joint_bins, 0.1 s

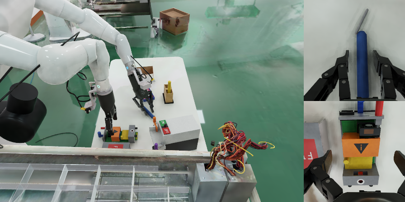R joints 103 -84 -96 74 -106 -78 -21, 380 -54 69, 5 2 -100, -4 100 1, 98. L joints -80 66 76 -32 52 39 -1, 541 125 15, 40 -52 -75, -79 -61 0, 40. Camera 623 -801 876, -5 77 -64, 100 6 -1

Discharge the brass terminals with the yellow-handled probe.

128 128 128 128 128 128 128 250 124 115 135 105 132 122 113 101
